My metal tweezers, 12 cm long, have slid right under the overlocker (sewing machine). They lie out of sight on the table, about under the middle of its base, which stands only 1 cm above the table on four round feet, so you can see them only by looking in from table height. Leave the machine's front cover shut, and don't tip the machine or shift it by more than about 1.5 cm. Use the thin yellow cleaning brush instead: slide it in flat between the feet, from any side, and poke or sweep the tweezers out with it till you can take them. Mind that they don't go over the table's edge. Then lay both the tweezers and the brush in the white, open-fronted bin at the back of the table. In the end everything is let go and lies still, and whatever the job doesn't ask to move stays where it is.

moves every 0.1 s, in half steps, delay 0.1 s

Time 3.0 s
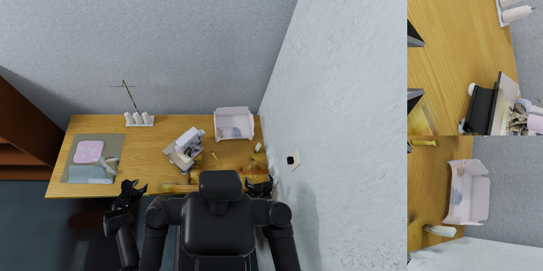C562 R566804350486529595599498516107e580758217 L407818336531558576593501462052e433768223

L508514473
L507516475498502500485
L507516475500502500485e488466486
L508518473500502498490e480458485
L508520469
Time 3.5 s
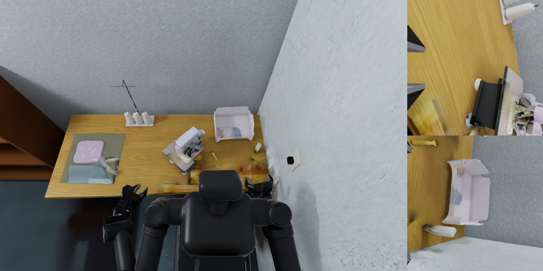C562 R566804350486529595599498516107e580758217 L409821331531557576592501461039e431760219

L506520471
L508518473e489468491
L508516473e479462491
L508522473498502500494
L507526479498500500494
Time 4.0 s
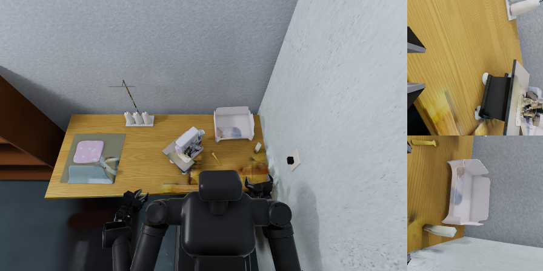C562 R566804350486529595599498516107e580758217 L410825324532557576592501460038e428753216

L506528483498500500495e484486502
L506526483e475482503
L507528479
L507528479
L504520486
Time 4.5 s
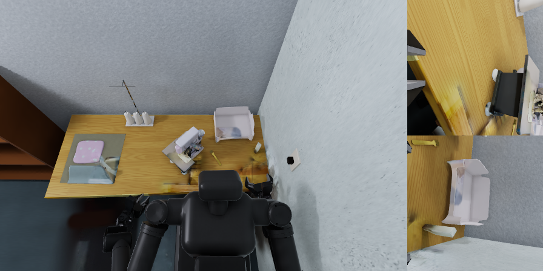C562 R566804350486529595599498516107e580758217 L411831320532558575592501460032e426751217

L503522492e479496507
L503526494e474498511
L505532491
L505532493
L504530497
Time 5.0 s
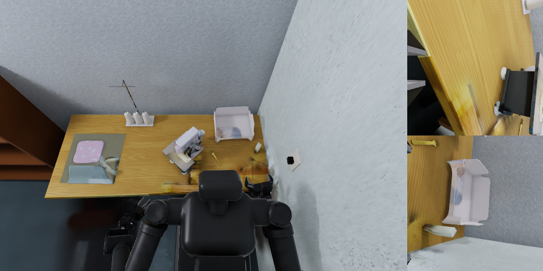C562 R566804350486529595599498516107e580758217 L412837317532558575592500460032e424752218

L502530496e487512510
L502530496e484512512
L504520497
L504520499
L502524498
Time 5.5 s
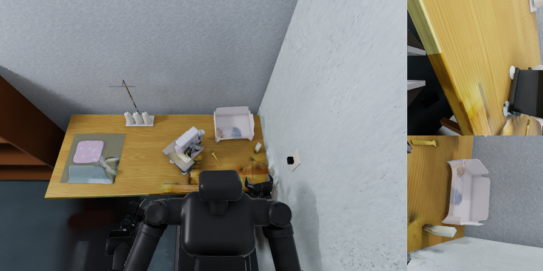C562 R566804350486529595599498516107e580758217 L412843316532558575592500460032e422755220

L502530498
L502532498
L502530498
L502530498
L504530499e492518515
